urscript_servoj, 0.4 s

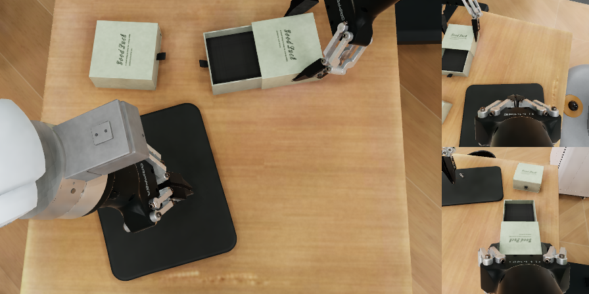R joints 30 73 -92 41 62 5 -73, 629 -41 490, -12 56 -82, 98 22 0, 78. L joints -73 -55 120 -113 -96 25 21, 436 74 521, 14 -40 -90, -95 -32 0, 5. Camera 303 2 1160, 28 6 -96, 6 -100 -4
servoj([0.5285, 1.2750, -1.6035, 0.7143, 1.0812, 0.0813, -1.2823]) # right
rq_move(60) # right
servoj([-1.2684, -0.9647, 2.0979, -1.9661, -1.6838, 0.4333, 0.3654]) # left
rq_move(244) # left

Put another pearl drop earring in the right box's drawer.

rq_move(78) # right
servoj([-1.2608, -0.9900, 2.0914, -1.9236, -1.6910, 0.4290, 0.3922]) # left
rq_move(255) # left
